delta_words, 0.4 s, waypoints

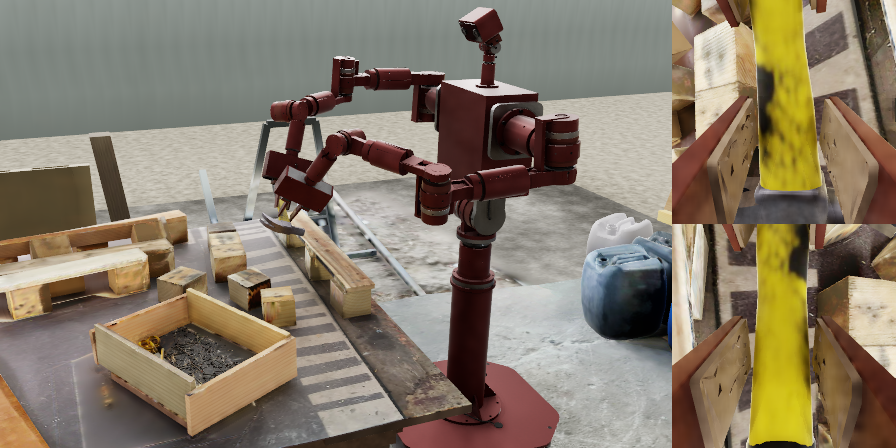R -154 642 1923, -17 86 -48, -92 -32 -24, 26. L -138 649 1863, -49 79 37, 87 47 16, 28. Base. Camera 830, 0 34 94, 100 0 0

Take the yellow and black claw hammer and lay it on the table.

R up 3 near 3 tipnear 1 open 19 L right 3 down 4 tipright 1 close 28 B500500500
